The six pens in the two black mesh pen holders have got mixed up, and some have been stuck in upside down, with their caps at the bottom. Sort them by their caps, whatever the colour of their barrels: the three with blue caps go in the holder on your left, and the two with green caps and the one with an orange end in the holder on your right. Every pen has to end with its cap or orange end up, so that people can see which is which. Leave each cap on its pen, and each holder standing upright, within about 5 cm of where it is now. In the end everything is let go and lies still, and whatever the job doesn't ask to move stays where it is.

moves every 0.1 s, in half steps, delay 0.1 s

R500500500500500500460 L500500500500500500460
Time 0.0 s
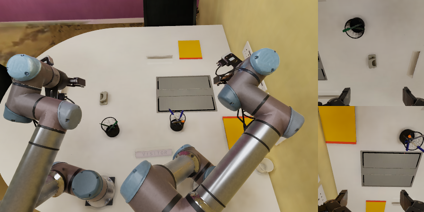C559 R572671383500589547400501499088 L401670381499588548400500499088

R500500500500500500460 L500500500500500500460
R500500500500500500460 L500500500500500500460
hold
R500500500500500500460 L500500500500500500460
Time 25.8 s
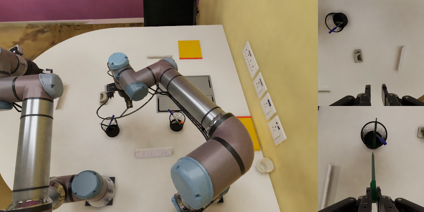C559 R459709378500600500478500598010 L375661386499588548400500499021

R496506498
R494508498
R494508498
R494508498
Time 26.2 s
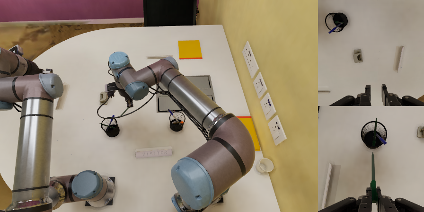C559 R459709378500600500478500598010 L375661386499588548400500499021

R496508498
R498506500
hold
hold
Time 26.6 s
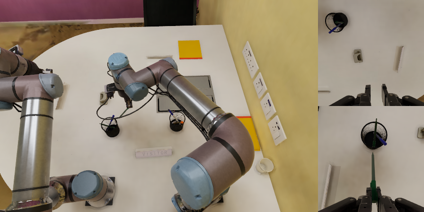C559 R459710378500600500478500598010 L375661386499588548400500499021

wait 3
R516496507
R555492521504498496490
R612486537508496492490
R680480552513492487490
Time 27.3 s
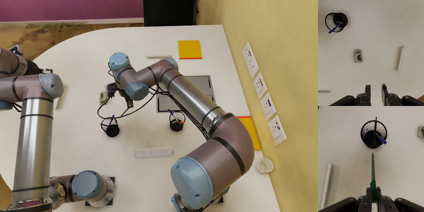C559 R462710380501600500478500597010 L375661386499588548400500499021

R742476557515490481490
R704480543513492485490
R737482533513492481490
R760484514511490476490
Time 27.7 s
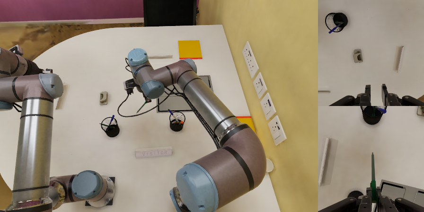C559 R488707386507600506474496596010 L375661386499588548400500499021

R710488506507492480490
R729490490505492476490
R731494472503492474490
R732498459501492472490
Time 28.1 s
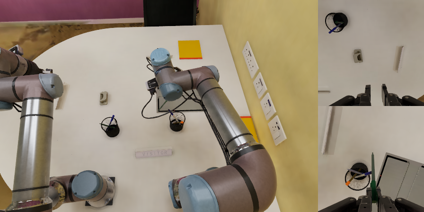C559 R516706387516598509470496595010 L375661386499588548400500499021

R710500452499494474490
R664502455499496478490
R608500467499498486490
R563500479498498490490
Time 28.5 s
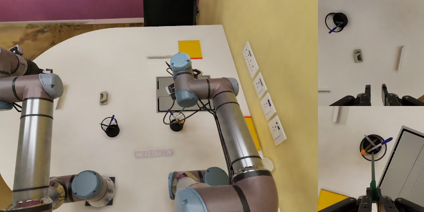C559 R539706382526596510468499595010 L375661386499588548400500499021

R533500489
R514500495
R506500496
R504500498
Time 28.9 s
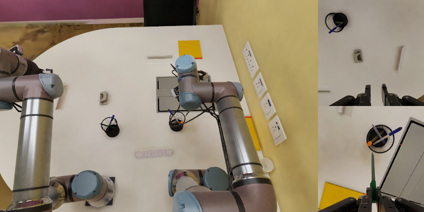C559 R543706380528596509467500594010 L375661386499588548400500499021

hold
hold
hold
hold
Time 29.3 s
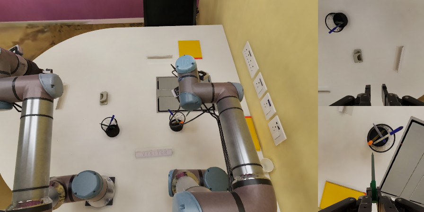C559 R543706380528595510467500594010 L375661386499588548400500499021

hold
R494514504
R479554513500494502490
R461608518500488502490
R443660517500482502490
R432692509500478502490
R430694495500476502490
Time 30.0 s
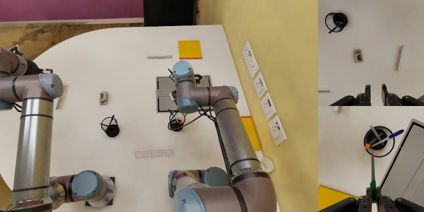C559 R539719382527596511462500593010 L375661386499588548400500499021

R441662487500480500490
R459612486498486500490
R474568489498492500490
R486536493
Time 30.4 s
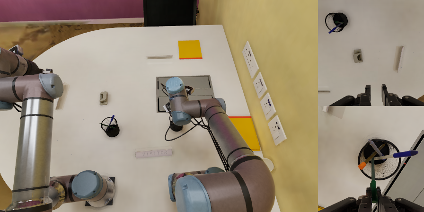C559 R532737381526596513455500589010 L375661386499588548400500499021

R492518496
R496510498
R498506498
hold
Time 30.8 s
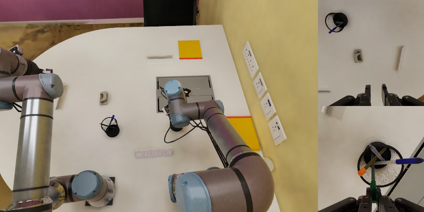C559 R532739381526596513455500589010 L375661386499588548400500499021

hold
hold
hold
R500498500500500500514
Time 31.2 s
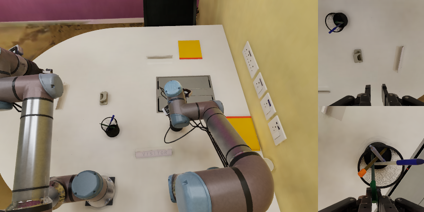C559 R532740381526596513455501589010 L375661386499588548400500499021

R500498500500500500511
R500498500500500500511
R500498500500500500511
R500498502502500500511
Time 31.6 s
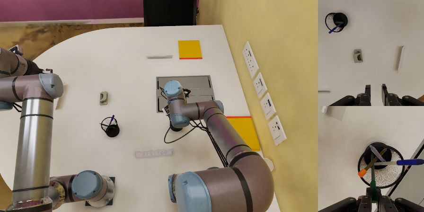C559 R532740381526596512455501589022 L375661386499588548400500499021

hold
hold
hold
hold
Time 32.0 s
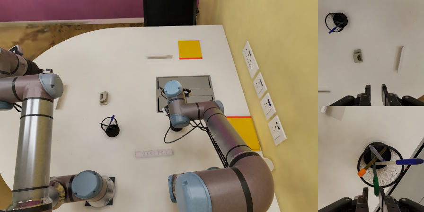C559 R532739381526596513455500589021 L375661386499588548400500499021

hold
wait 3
R500466498
R500430498
R500430500488460495500
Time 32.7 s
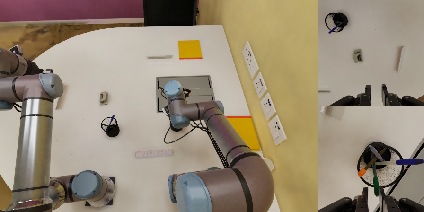C559 R532738381526596513455500589021 L375661386499588548400500499021

R500442500478420489500
R500464500469384485500
R500480502461360480500
R500490502459346478500
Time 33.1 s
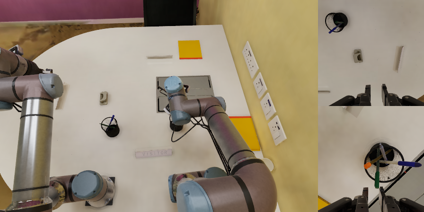C559 R531731381526596513428510568021 L375661386499588548400500499021

R500494502457340478500
R500496502455338478500
R500498502455336478500
R500498502455336478500
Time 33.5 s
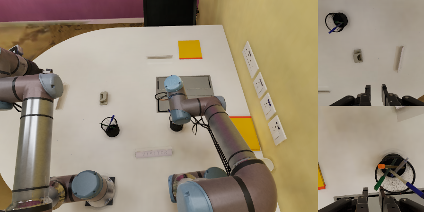C559 R531731381526596513403525506021 L375661386499588548400500499021

R500498502455334478500
R500498500467374482500
R500498500477412487500
R500498500486448493500
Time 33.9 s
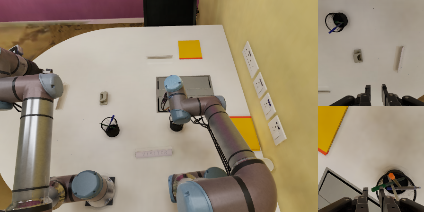C559 R531731381526596513422529444021 L375661386499588548400500499021

R500498500494474496500
R500500502496488498500
R500500502
hold
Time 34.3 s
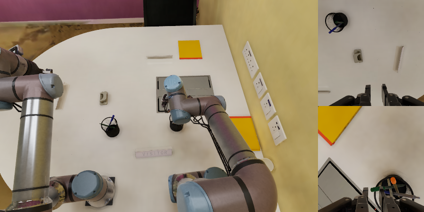C559 R531731381526596513428528437021 L375661386499588548400500499021

hold
hold
hold
hold
hold
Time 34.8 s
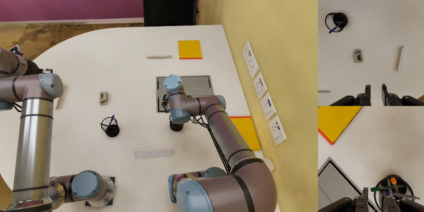C559 R531731381526596513428528436021 L375661386499588548400500499021

hold
hold
R488502503498494504500
R459510514487476513500
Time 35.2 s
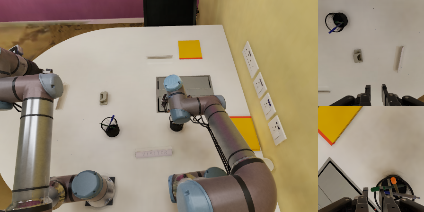C559 R531731381526596513428528437021 L375661386499588548400500499021

R419516526477456527500
R384522537468438537500
R370520542468430543500
R382516537472438539500
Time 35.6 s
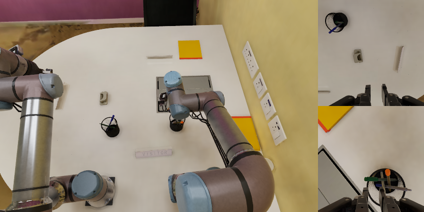C559 R522733384513599507439514422021 L375661386499588548400500499021

R415510526481454529500
R447506516489472520500
R472504509494484510500
R486502503498492506500
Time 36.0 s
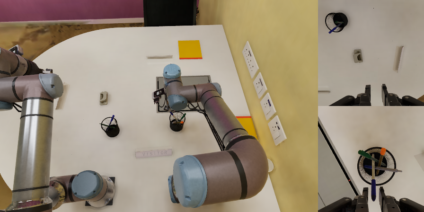C559 R512734387501600500453501412021 L375661386499588548400500499021

R494500502
hold
hold
hold
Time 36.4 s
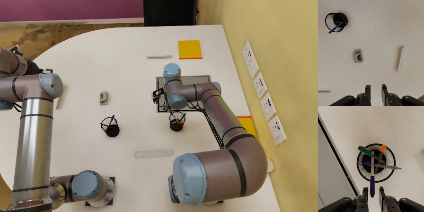C559 R511734387500600500454500411021 L375661386499588548400500499021

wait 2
R502518500
R502548502500506498500
R502566502500508498500
R502560500500506500500
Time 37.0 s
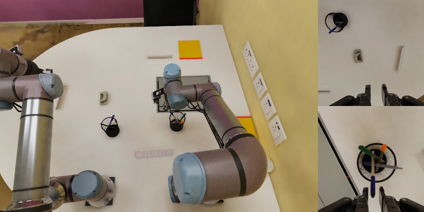C559 R511737388500600500454500411021 L375661386499588548400500499021

R502544498
R500526498
R500514498
R500508498
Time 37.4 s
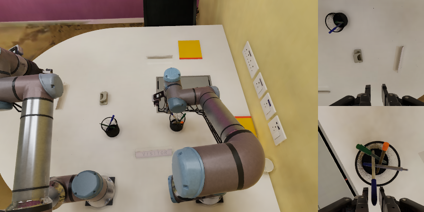C559 R511742388500600500452500412021 L375661386499588548400500499021

R500504498
hold
hold
hold
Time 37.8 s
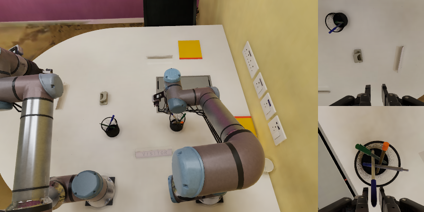C559 R511742388500600500452500412021 L375661386499588548400500499021

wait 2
R500500500500500498479
R500500500500500498479
R500500500500500498479
hold
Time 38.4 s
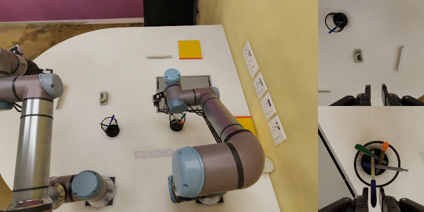C559 R511742387500600500452500412012 L375661386499588548400500499021

R500498502500500500485
R500498502500500500490
R500498502500500500490
R500500502500500500490
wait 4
R496488502
R492478504
R471444515
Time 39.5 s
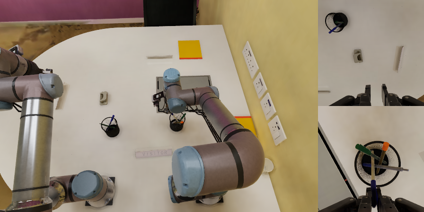C559 R511742388500600500452500412010 L375661386499588548400500499021

R453414524
R436388533
R426372539
R420366542
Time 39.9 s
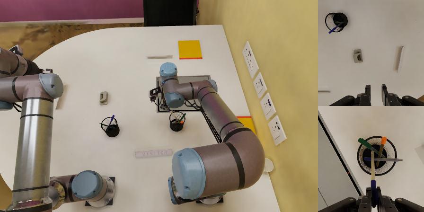C559 R504729392500600500452500412010 L375661386499588548400500499021

R418362542
R416362542
R416360542
R437394531500542502490
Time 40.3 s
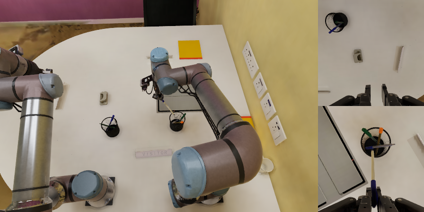C559 R494713397500600500452500413010 L375661386499588548400500499021

R455428522500584502490
R473460511500622502490
R486480505500646500490
R494490502498660500490
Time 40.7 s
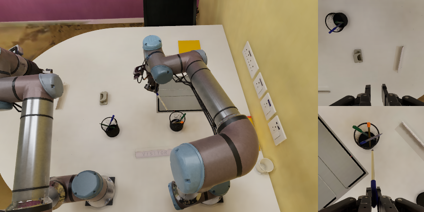C559 R490706399500600500424500435010 L375661386499588548400500499021

R496496500498666500490
R498498500500670500490
R500500498500672500490
R500500498500672500490
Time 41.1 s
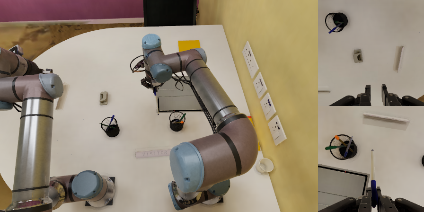C559 R490706399500600500400500507010 L375661386499588548400500499021

R500500498500672500490
R500500498500674500490
R500500498500674500490
R500500498500634500490
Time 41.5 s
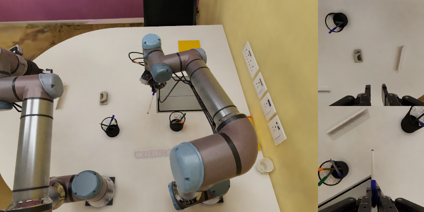C559 R490706400500600500423501564010 L375661386499588548400500499021

R500500498500592500490
R500500498500554502490
R500500498500528502490
R500500498500514500490
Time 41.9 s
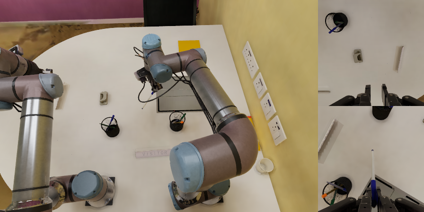C559 R490706400500600500452501588010 L375661386499588548400500499021

R500498498500506500490
hold
hold
hold
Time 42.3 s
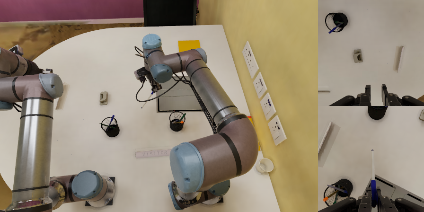C559 R490706399500600500455500589010 L375661386499588548400500499021

hold
hold
hold
hold
hold
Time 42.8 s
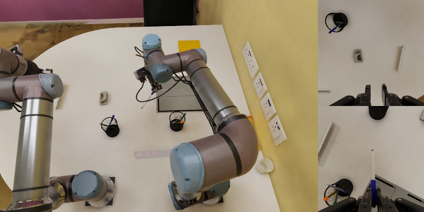C559 R490706399500600499454501589010 L375661386499588548400500499021

hold
R482500495
R437498479502500494490
R376496454503502488490
R317496424507500482490
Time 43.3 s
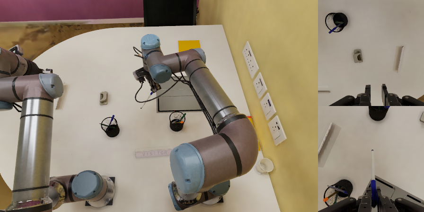C559 R483705397502600500454501589010 L375661386499588548400500499021

R281494394509500478490
R320496410509500484490
R330496402511500484490
R368498418509500488490
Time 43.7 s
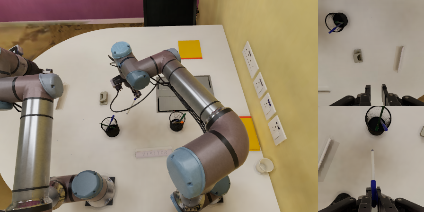C559 R463704387509600503454501589010 L375661386499588548400500499021

R407500440506500492490
R442500459504502496490
R469502479
R484502489
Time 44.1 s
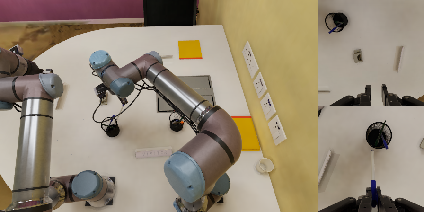C559 R452704380512599506454500589010 L375661386499588548400500499021

R492502496
R496502498
hold
hold
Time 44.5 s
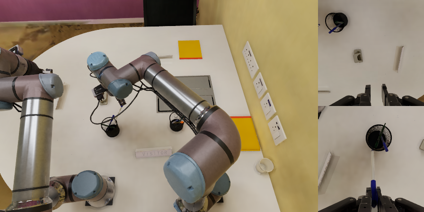C559 R451704379512599506455500589010 L375661386499588548400500499021

hold
hold
R476542501
R424634489
R379726468
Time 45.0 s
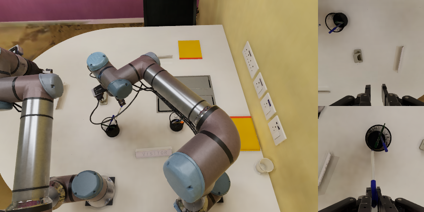C559 R449707380512599506455500589010 L375661386499588548400500499021

R389708467
R400704457
R434640465
R459590474
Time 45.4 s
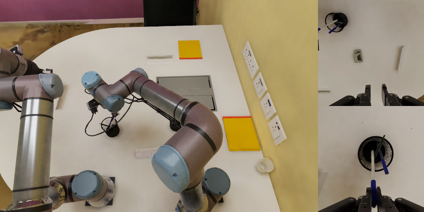C559 R435734375512599507455500589010 L375661386499588548400500499021

R479552483
R490526492
R496514494
R500506496
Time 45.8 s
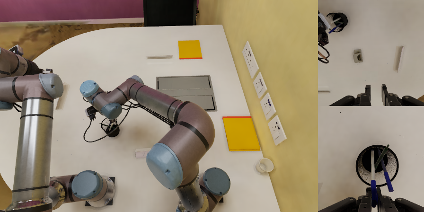C559 R433738374512599506455500589010 L375661386499588548400500499021

hold
hold
R502496502
R502494502
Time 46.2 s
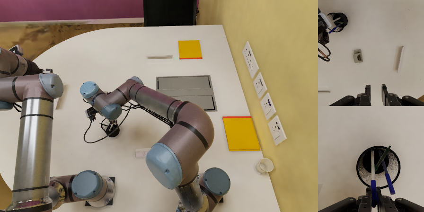C559 R433739374512599506455500589010 L375661386499588548400500499021

R502494502
R500494502
R500494502
R498496502
hold
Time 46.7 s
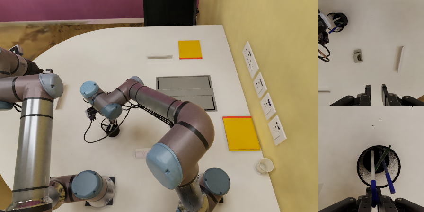C559 R433738374512599506455500589010 L375661386499588548400500499021

hold
R500500500500500498514
R500502500500500498511
R500502500500500498511
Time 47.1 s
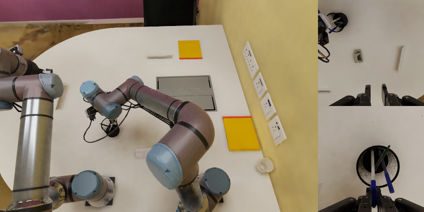C559 R433738374512599506455500589010 L375661386499588548400500499021

R500504500500500498511
R500504500500500498510
hold
hold
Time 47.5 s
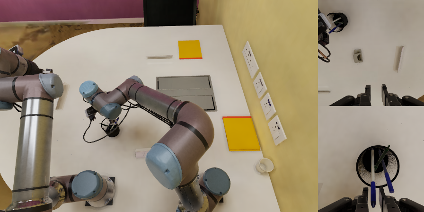C559 R433738374513599506455500589021 L375661386499588548400500499021

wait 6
R500464500
R500430500
R500430500506542504500
R500442500512584507500
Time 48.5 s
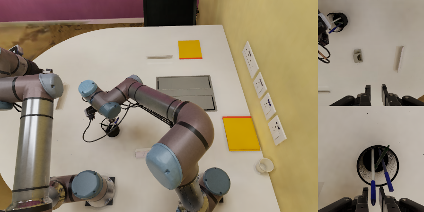C559 R433734374514599506456500590021 L375661386499588548400500499021

R500464498516624509500
R500480500520652511500
R500490500522666511500
R500494500523672513500
